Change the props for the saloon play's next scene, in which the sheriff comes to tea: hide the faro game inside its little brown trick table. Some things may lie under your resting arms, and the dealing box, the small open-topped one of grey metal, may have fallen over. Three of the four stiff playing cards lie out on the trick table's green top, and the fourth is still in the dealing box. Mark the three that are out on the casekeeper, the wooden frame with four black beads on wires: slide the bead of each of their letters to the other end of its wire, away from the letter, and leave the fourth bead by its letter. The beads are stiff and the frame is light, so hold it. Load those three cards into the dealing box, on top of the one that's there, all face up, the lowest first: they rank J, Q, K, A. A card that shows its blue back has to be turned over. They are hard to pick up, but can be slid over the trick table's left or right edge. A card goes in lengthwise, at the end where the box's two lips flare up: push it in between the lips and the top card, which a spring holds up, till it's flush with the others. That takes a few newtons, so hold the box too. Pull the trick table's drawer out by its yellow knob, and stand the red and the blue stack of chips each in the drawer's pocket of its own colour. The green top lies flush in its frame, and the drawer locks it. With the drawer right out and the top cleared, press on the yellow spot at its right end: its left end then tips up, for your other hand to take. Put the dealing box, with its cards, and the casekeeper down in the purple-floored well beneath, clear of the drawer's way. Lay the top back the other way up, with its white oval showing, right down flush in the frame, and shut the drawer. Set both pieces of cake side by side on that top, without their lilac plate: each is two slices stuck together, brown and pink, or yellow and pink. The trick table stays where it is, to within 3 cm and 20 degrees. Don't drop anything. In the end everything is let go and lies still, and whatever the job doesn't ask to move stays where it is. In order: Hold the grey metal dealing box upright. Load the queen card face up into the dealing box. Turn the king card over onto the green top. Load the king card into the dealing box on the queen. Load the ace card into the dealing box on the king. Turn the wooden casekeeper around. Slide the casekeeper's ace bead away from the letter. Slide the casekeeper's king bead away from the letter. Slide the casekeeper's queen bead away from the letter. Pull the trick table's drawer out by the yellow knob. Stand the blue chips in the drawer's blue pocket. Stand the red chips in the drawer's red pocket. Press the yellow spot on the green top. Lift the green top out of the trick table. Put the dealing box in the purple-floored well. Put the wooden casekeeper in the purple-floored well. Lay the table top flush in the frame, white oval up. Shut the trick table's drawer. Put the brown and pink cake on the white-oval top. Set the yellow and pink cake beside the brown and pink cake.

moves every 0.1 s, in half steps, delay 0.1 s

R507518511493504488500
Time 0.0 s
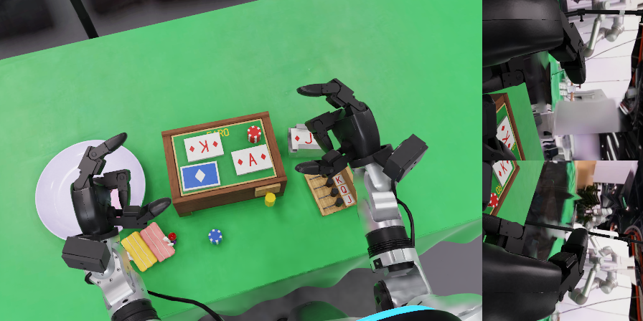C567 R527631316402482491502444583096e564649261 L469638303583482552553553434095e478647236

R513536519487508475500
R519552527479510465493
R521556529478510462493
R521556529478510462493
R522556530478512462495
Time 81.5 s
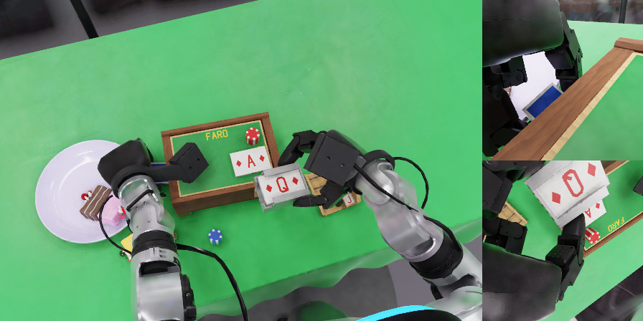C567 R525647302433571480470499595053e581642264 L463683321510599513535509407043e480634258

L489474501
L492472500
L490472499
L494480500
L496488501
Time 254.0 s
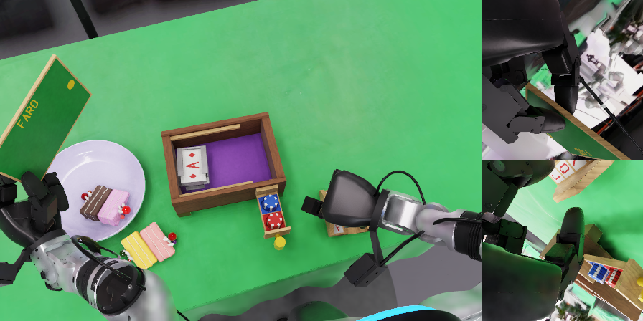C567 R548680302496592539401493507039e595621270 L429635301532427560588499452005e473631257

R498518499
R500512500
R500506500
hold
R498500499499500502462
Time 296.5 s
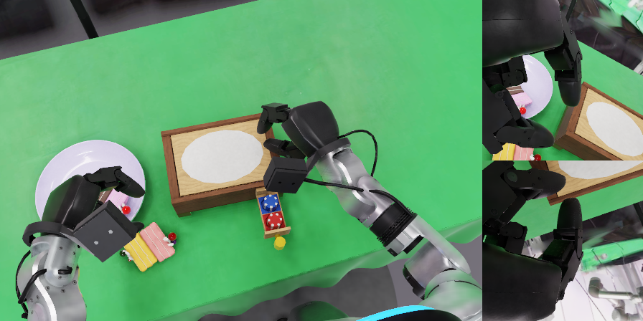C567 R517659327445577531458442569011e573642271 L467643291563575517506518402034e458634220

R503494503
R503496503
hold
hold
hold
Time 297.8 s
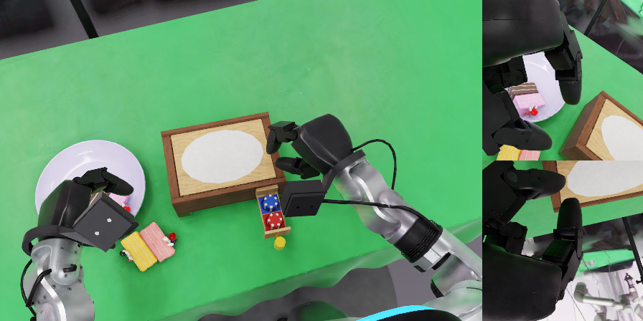C567 R521657316449582525444446563011e582640266 L462647293560576526525512404040e459636221

R508494425505472485500 L477526506490470499510
R510496432505476485500 L479522506492474500509
R509494429505474485500 L479520506492472500512
R510496426503474484500 L477524508492470500511
R509498434502476486500 L479522506492474500509
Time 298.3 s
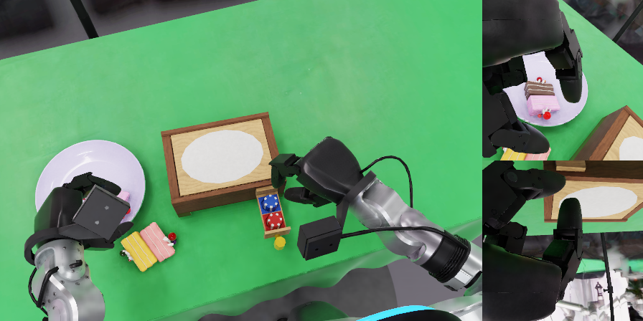C567 R524656301455587518428452550011e589636261 L458652294555577533545506411047e460638222

R509500436505474485500 L475524507491470502511
R509506436504470480500 L471528508489464501510
R508516440505466476500 L467534511487460500513
R502524444503464476500 L464534510487458500512
R501532456503464476500 L464536508485458500514
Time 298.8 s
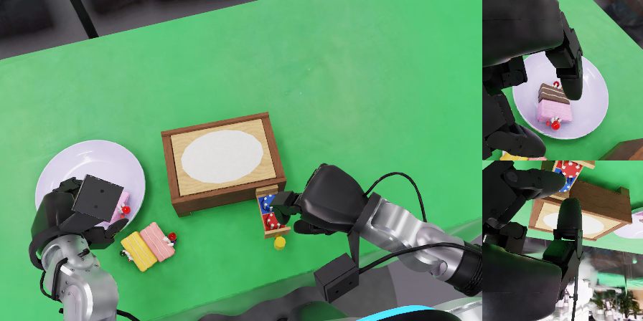C567 R527656288464593512413463531011e594631259 L452657296547578541565499424055e463640227

R498536464503464476500 L465536506485458502511
R498544472502466473500 L465536506485458502513
R501550477500466471500 L465536506485458502511
R499548481499468475500 L467532507487462502513
R499544481499472477500 L470528503489466503511
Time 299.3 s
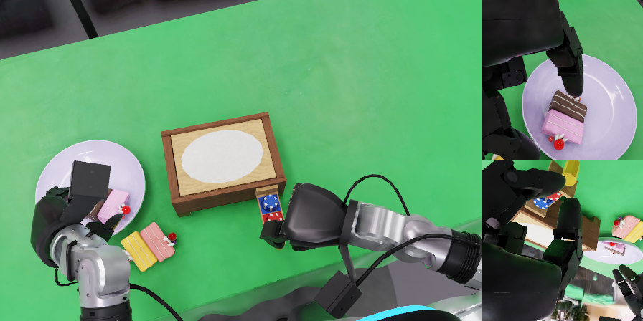C567 R526662283479597508403478504011e593630264 L446663298535581546585492448066e467641235

R501538484499478481500 L476524503489472503509
R502526488498486487500 L485516502493484502507
R502522492499490489490 L487512500493488502510
R500520492498490491490 L489510503495488503510
R500522492499488489500 L490510505494486505508
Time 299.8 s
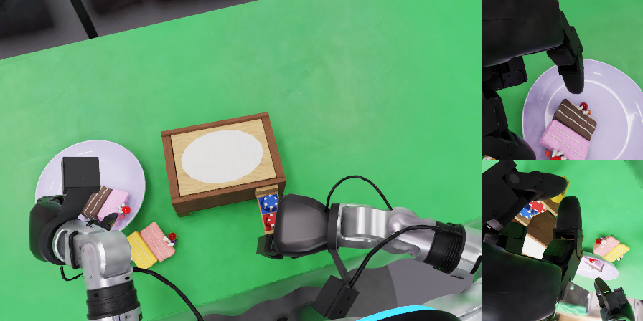C567 R526667281488599507401489490003e590632268 L441668299528584547593489464073e470641240

R500522492499486489500 L490510505494486505507
R500522492499486489500 L490510505493486504506
R500520492498490491500 L492508506495490503505
R502514494498496493500 L497506503497496503500
R501510496
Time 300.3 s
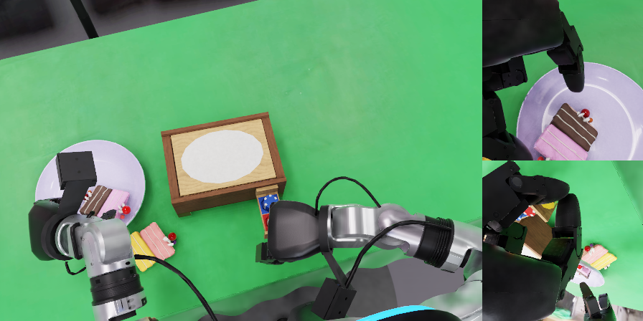C567 R525670280493600507402495482000e587632270 L439670299524585547596487475076e471640244

R501506498 L505496506498504506500
R501506498 L505498506498504506500
R501504498 L505498506498504506500
R501504498 L503498505
R501504498 L503498505
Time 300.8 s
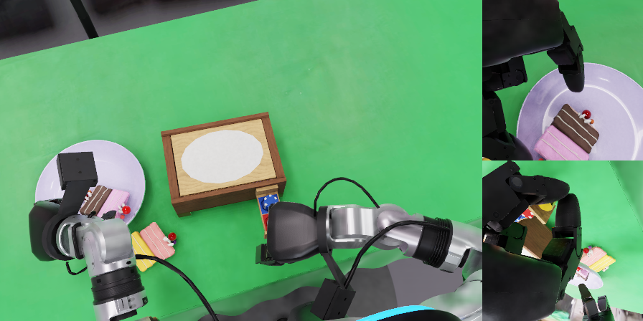C567 R525670280494600506402496481000e587633270 L439670299523586546596488475076e472640244

L501498502
hold
hold
hold
R497508510502498501500
R494516519
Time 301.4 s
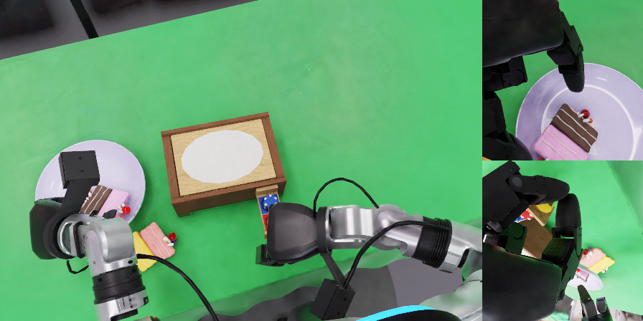C567 R525671280495600506402496481000e587633270 L439670300522586546596489475076e472640244

R492514535506498502500
R491506543508498502500
R491500550510498503500
R491500552508500502500
R489500551508500502500
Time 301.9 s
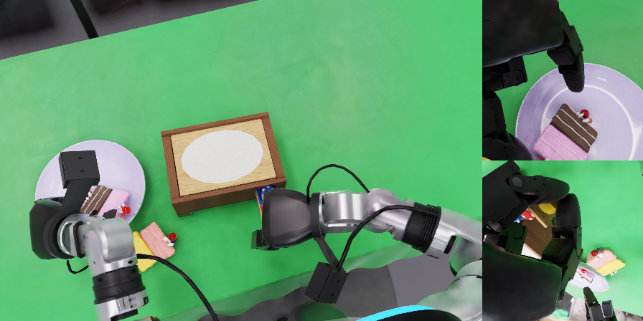C567 R524673288494599511402496479000e583633274 L439670300522586546596489474076e472640244

R490498547508500502500
R494498536506500502500
R493498529505500504500
R494498527
R494498525506500502500
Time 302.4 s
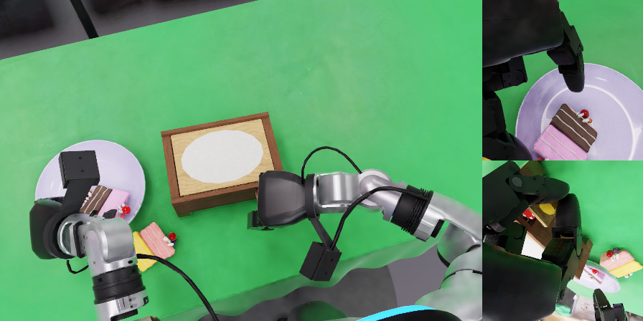C567 R522673296493599515403496478000e580632278 L439670300522586546596489474076e472640244

R495496524
R497496516
R497496518
R496496520503500503500
R495496524506502502500
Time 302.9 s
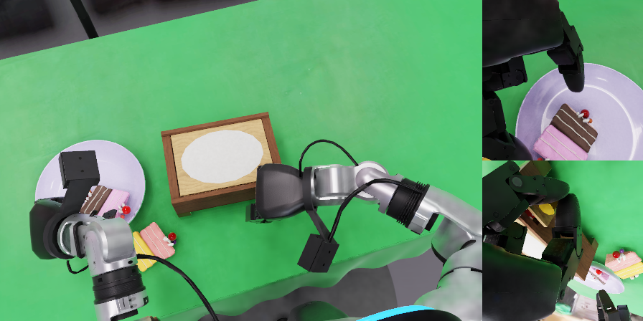C567 R521673299493598517403496477000e578631280 L439670300522586546596489474076e472640244

R497496518
R498496512
R498496508
R498494508
R500494508
R498494508
R498494508
R498496506
R499496504
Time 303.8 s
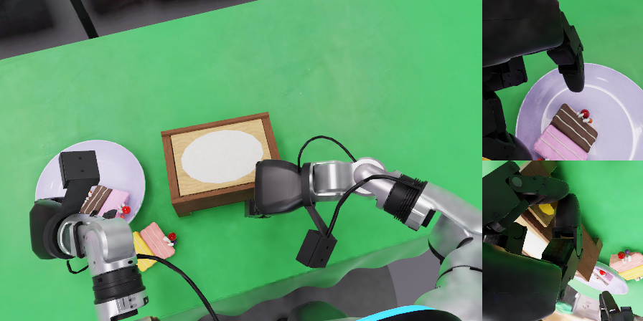C567 R521673301492598518403497477000e578631280 L439670300522586546596489474076e472640244

R499496504
R499498502
R499498502
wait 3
R508488479499500502514 L500514500507490498505
R516478459499500502505 L502528499513482498505
R534468469499498502507 L500536500513484498505
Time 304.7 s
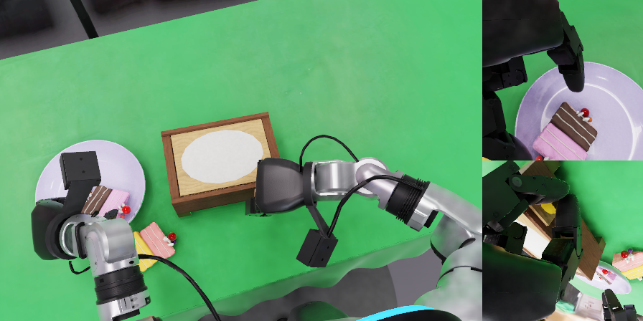C567 R522672300492598520402497479000e579630280 L440671300521585549597489477077e473641245

R547464491498496501508 L496536501506490500500
R559466511498496501514 L496532505
R561468514495496503513 L502530507
R561468518495496503519 L504524507
R565470521496498501517 L506520508
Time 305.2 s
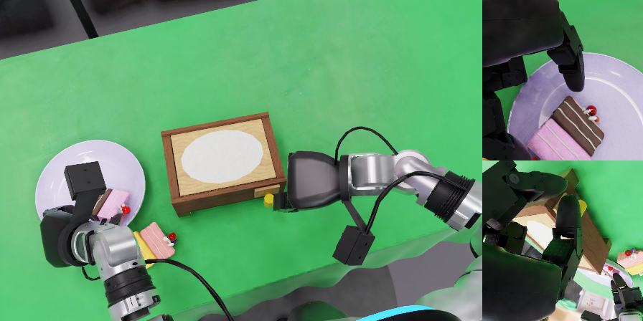C567 R534664302492598520403496478007e588623277 L439679299518583552598490482077e477643245

R565470521496498501521 L506512508
R566470522496500501518 L506506508
R564470523496502501521 L509506505501502496494
R560472522495504503518 L509506505501502496494
R542482515495502503514 L511506505
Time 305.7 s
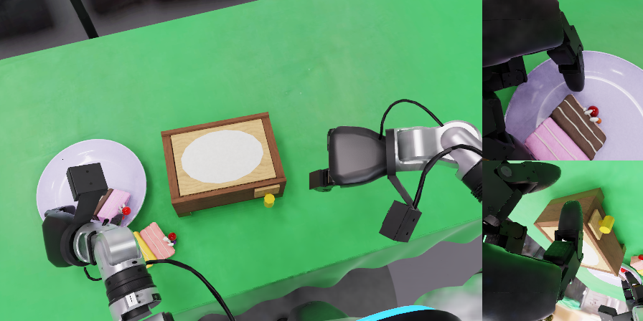C567 R548657308491598520403496478025e592615276 L439680300517583553598492483077e477642245

R528484511487514502513 L511506503
R522484511480528503511 L511506503
R517478511475538505511 L511504505501502496468
R514480510474540505510 L511504505501502496468
R509488505482526503508 L508504502501502496476
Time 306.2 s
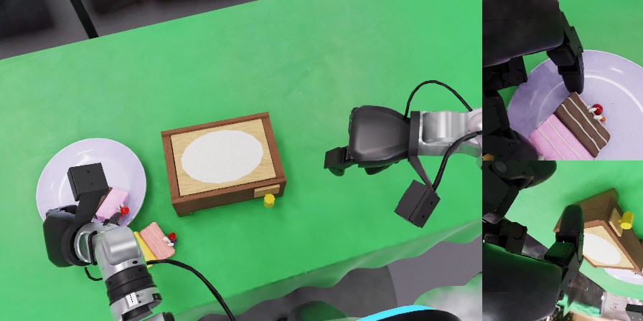C567 R552651311491599512401492493035e593612276 L439681300517583553598492483064e477642245

R509490505482524503509 L506504502501502496488
R511492505483524501508 L504504501501500498490
R511490505482526503507 L502504499499500498490
R510490507482526503509 L502502499499500498490
R508490507484524504508
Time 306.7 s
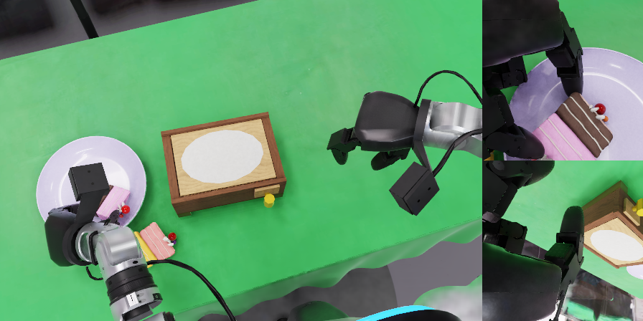C567 R553648312489599503401489513040e594610275 L439681300518583553598491482057e477642246

R509490505482524503507
R508492502487520502506
R506498500489512501506
R505504497494506498506
R507506496496502499505
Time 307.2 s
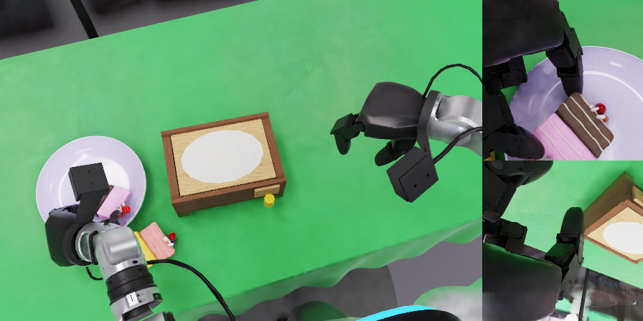C567 R554645314487599497404488527042e595608275 L440681300518583553598490482057e477642246

R505506497496502499505
R507506496496502499505
R507504498498502499505
R505504497498500499505
R502502501500500500505
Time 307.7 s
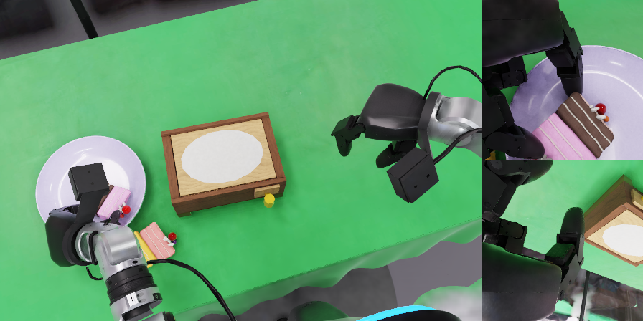C567 R554646313487599496404489527043e595608274 L440681300518583553598490482057e477642246

R500500500500500500505
R500500500500500500505
R500500500500500500505
R500500500500500500505 L498500499499500502516
R500500500500500500505 L500500500499500502516
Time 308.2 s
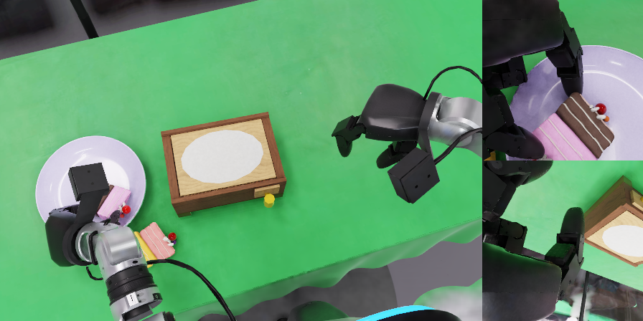C567 R554646313488599496404489527043e595608274 L440681300519583553598490482057e477642246

R500500500500500500505 L500500500500500500511
R500500500500500500505 L500500500500500500507
R500500500500500500505 L500500500500500500505
R500500500500500500505 L500500500500500500505
R500500500500500500505 L500500500500500500505
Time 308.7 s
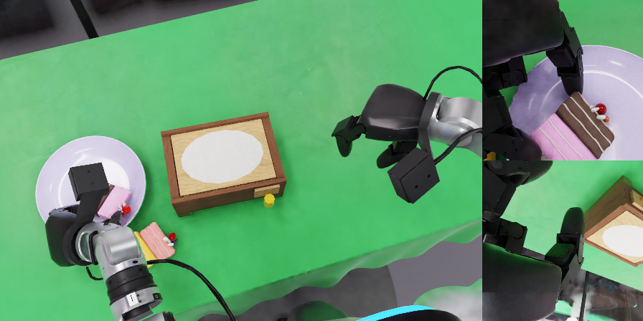C567 R554646313488599496404489527043e595608274 L440681300519583553598490482062e477642246

R500500500500500500505 L500496500500500500509
R500500500500500500505 L500490500500500500509
R500500500500500500505 L500484500502500501513
R500500500500500500505 L498480499501500502511
R500500500500500500505 L496474499501500502514
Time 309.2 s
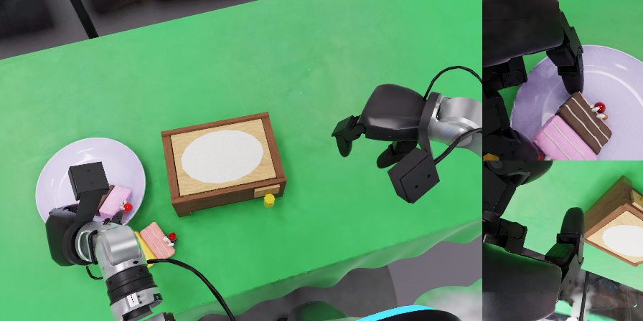C567 R554646313488599496404489527043e595608274 L441680300520582553598488482068e477642245

R500500500500500500505 L493468502501500504512
L491474502501498504510
L490484499500498506508
L489486501500498506506
L489488503500500506505
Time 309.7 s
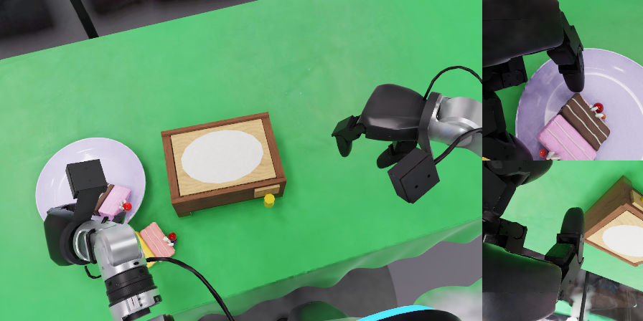C567 R554646313488599496404489527043e595608274 L441677300521582553597487482076e477643245

L489490501500498506505
L489490503502498507500
L491492502
L495494503
L498496501
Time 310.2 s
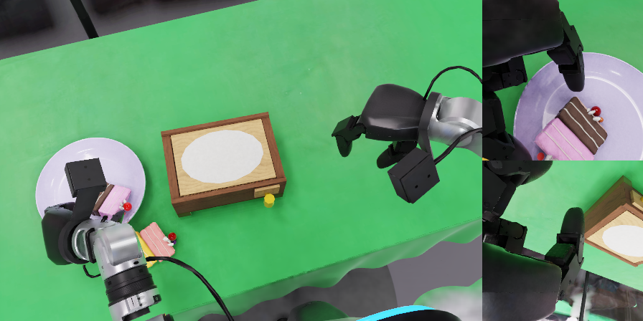C567 R554646313488599496404489527043e595608274 L440676300519583553598489482078e477642245

hold
hold
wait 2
L501500504486506504500
L500502508475510507500
L502510507464512510500
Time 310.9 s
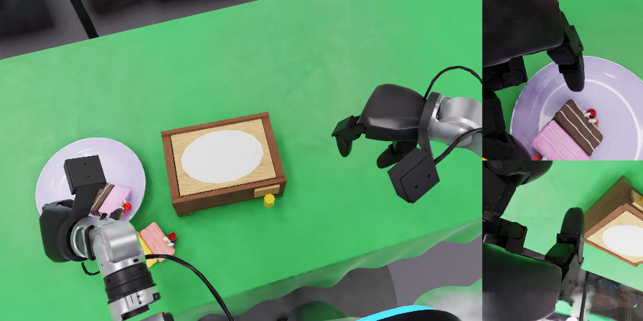C567 R554646313488599496404489527043e595608274 L440675302518584551598491481078e476641247

L504516501459512511500
L501518498459510511500
L499520498462508509500
L498524493475504505500
L495526488487502502500
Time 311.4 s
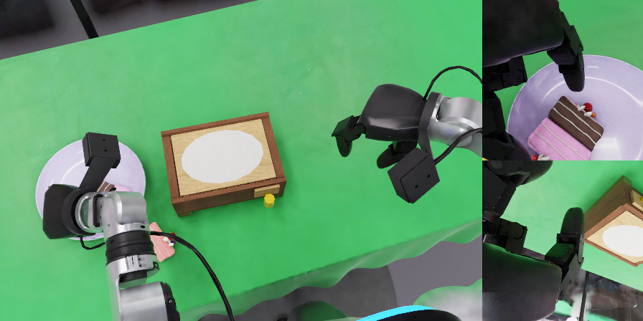C567 R554646313488599496404489527043e595608274 L440676304514595528596493474078e475634255

L498520493
L501518496
L501520496
L502516499
L504510501
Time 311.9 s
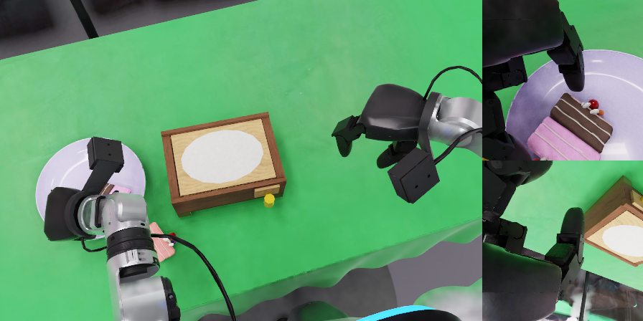C567 R554646313488599496404489527043e595608274 L440679303513596524596494473078e475633256

L504506499
L502504499
L504502499
L504504499
hold
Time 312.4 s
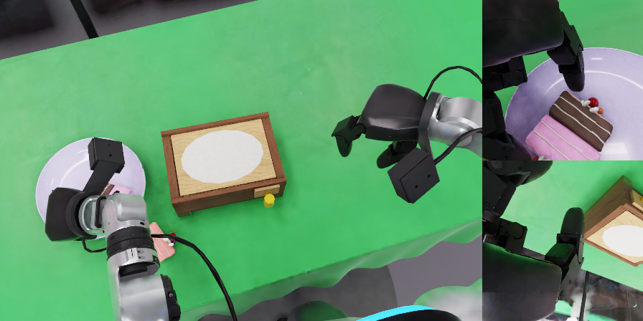C567 R554646313488599496404489527043e595608274 L440680304513596524596494473078e475632257

L501502498
L500500500
hold
hold
L502502501500500500494
L506504502500500500494
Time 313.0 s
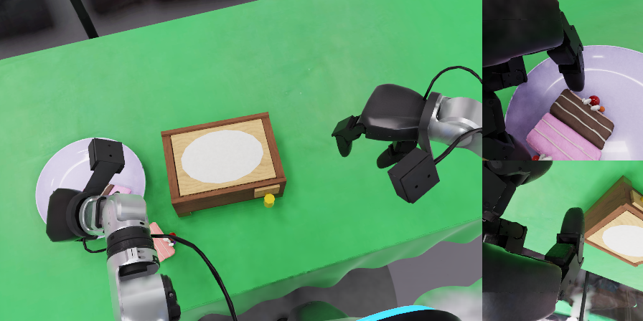C567 R554646313488599496404489527043e595608274 L440680303514596524596493474078e475632257

L504504501
hold
L500500500500500500467
L500500500500500500467
L502500501500500500476
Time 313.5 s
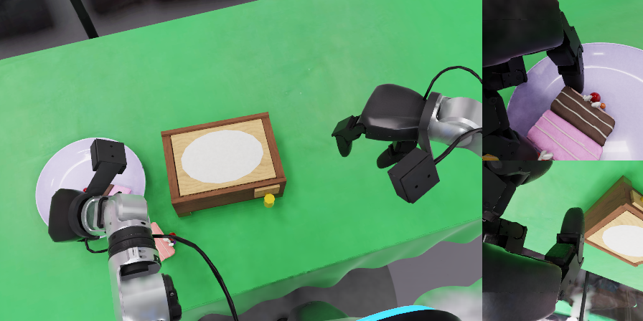C567 R554646313488599496404489527043e595608274 L441681303514596523596492474065e475632257

L500500500500500500487
L500500500500500500487
L500500500500500500487
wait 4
L500486500
L500474500
L500464500
L494460498
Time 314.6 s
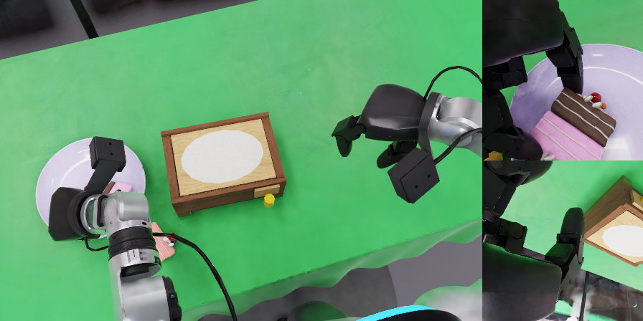C567 R554646313488599496404489527043e595608274 L442679304516596524596491474060e475633256

L495472496
L495488496
L495498496
L495500496
L495500496
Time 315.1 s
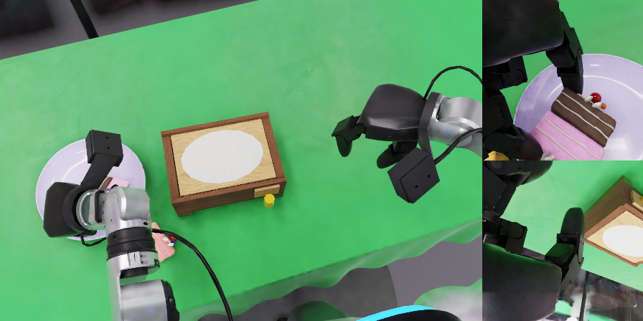C567 R554646313488599496404489527043e595608274 L441675304515596524596491474060e474633256

L495498496
L495500496
L497500497
hold
hold
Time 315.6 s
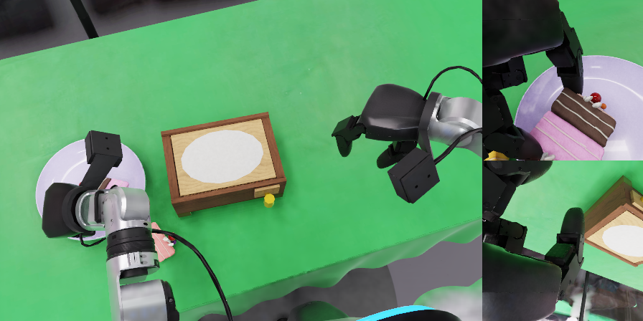C567 R554646313488599496404489527043e595608274 L441675304514596524596492474060e474633255

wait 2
L501470496
L504442495
L523418499501514502490
L544414505501526502490
L564426511501540504490
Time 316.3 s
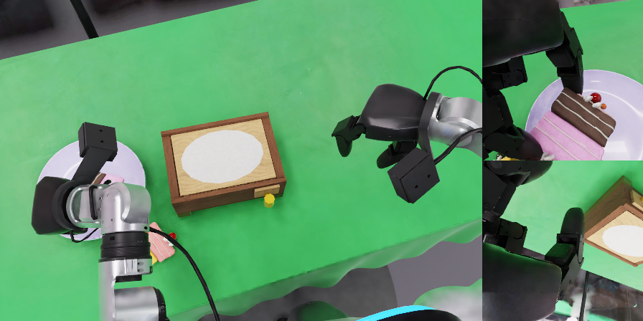C567 R554646313488599496404489527043e595608274 L442664303514596523595494470060e471633254

L577442515499544502490
L577458523503544505490
L572468526503540505490
L550480521503528503490
L553486526503526503490
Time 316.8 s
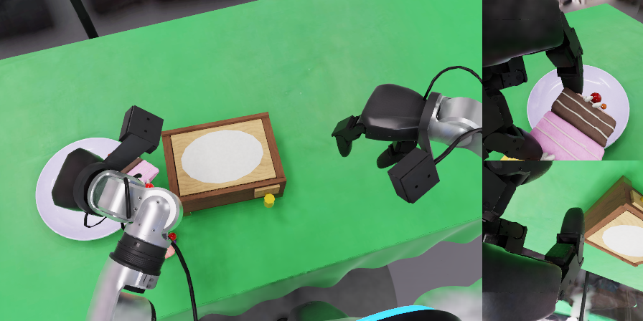C567 R554646313488599496404489527043e595608274 L457654307519596519581496442060e468632253

L560492530504528501490
L556492529504528501490
L555492531504528501490e532512512
L562492535504532501490e540512514
L553494531503526503490
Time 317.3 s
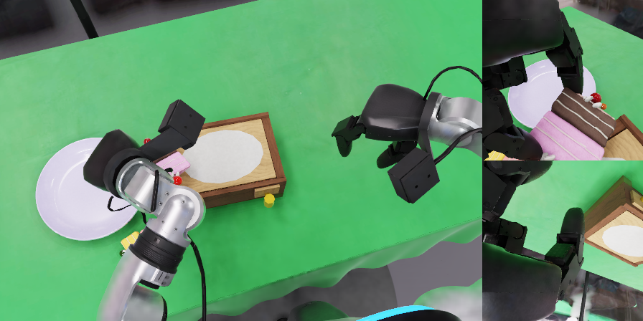C567 R554646313488599496404489527043e595608274 L471653313521596516566498425060e472632255

L546494528503524503490
L559494532501528502490
L557494532502528501490
L560498530502528501490
L566498532502532501490
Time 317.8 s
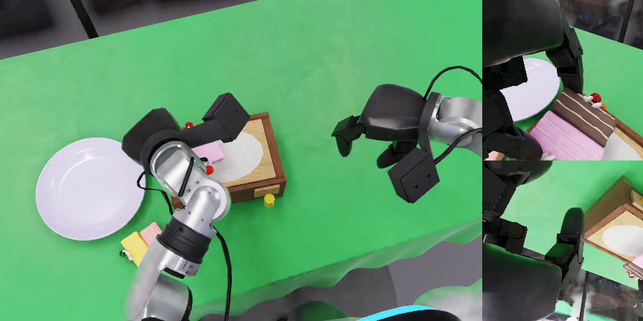C567 R554646313488599496404489527043e595608274 L483652319521597512547501412060e479632259

L558496530502528499490
L558500528501528498490
L551502526501524498490
L547500524501520498490
L544500521501518496490
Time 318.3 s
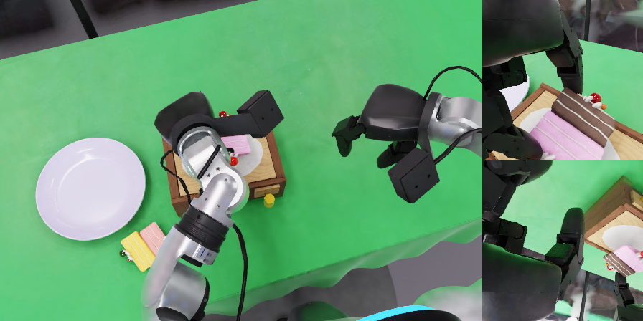C567 R554646313488599496404489527043e595608274 L495652325521597509528503404060e484631262

L527500514499512496490
L516508509499508496490
L511514505
L509516505
L510516503
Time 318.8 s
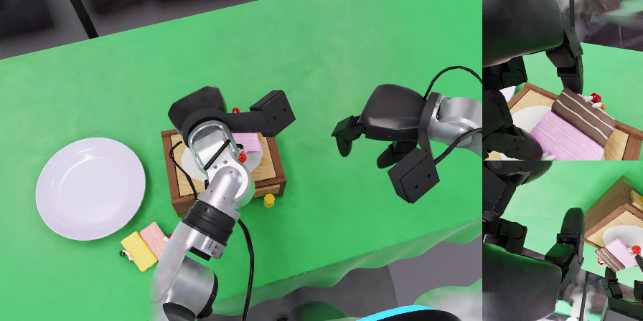C567 R554646313488599496404489527043e595608274 L499653328520598507521503402060e487630263

L511516503
L511516503
L510516501500502494490
L508510500
L510504501500502494490
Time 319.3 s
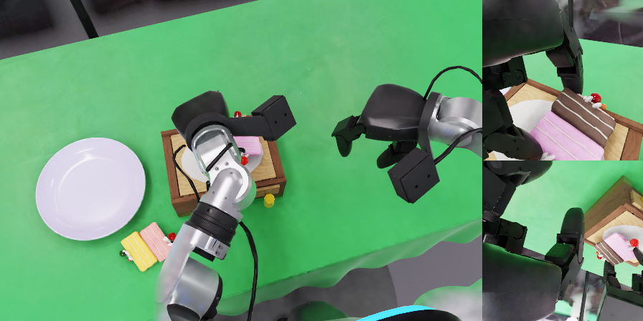C567 R554646313488599496404489527043e595608274 L500657328521598507520503402060e488630263

L508500502
L508500502
L508498502
L508498502
L508496502
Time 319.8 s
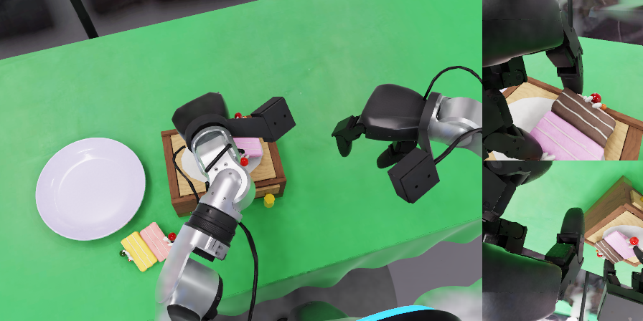C567 R554646313488599496404489527043e595608274 L500658328522597507520502402060e488631262

L504498501
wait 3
L506504495497500497490
L509508492494498492490
L507510492494498492490
L504512493493498494490
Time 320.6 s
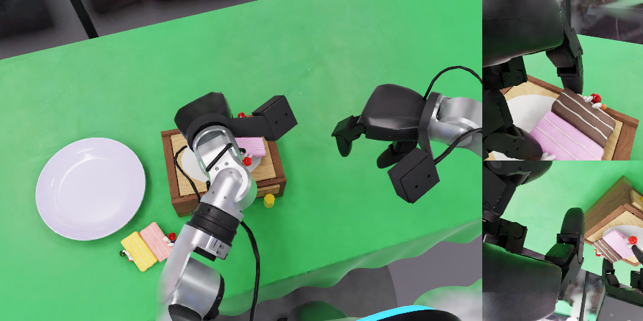C567 R554646313488599496404489527043e595608274 L501658328525597506520501402060e489631263

L504516493493498494490
L502518494495498496490
L499518496
L499514498
L501510496
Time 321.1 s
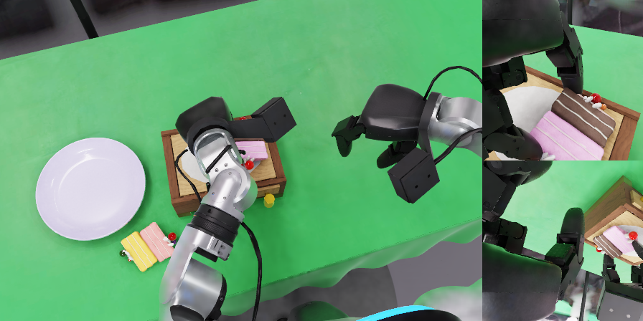C567 R554646313488599496404489527043e595608274 L502660327528596504521498402060e489631262

L501506496498500499528
L501504498498500499528
L501504498498500499519
L499504498498500499513
L501502498500500500510
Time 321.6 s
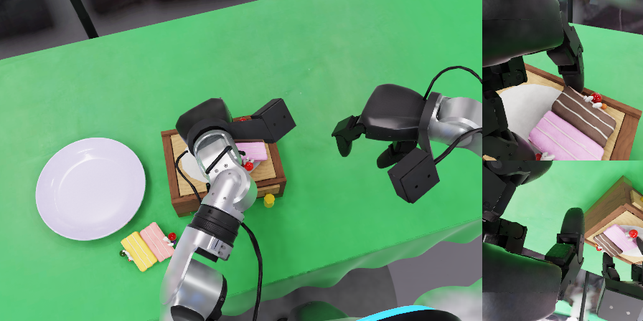C567 R554646313488599496404489527043e595608274 L502661327528596504521497402073e489631262

L501502498500502500507
L501502498500500500506
L502500501500502500505
L498500499500500500505
hold
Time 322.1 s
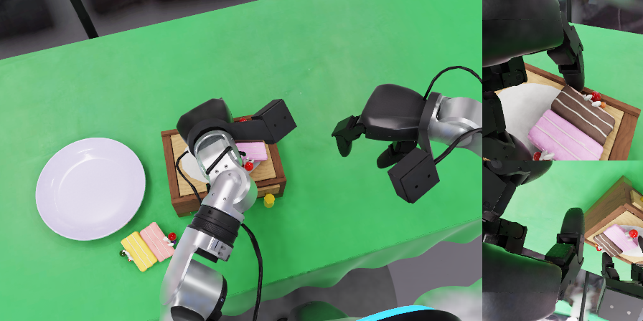C567 R554646313488599496404489527043e595608274 L502661327528596504521497402077e489631262

hold
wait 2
L496474499
L492448498
L492432500
L492430500
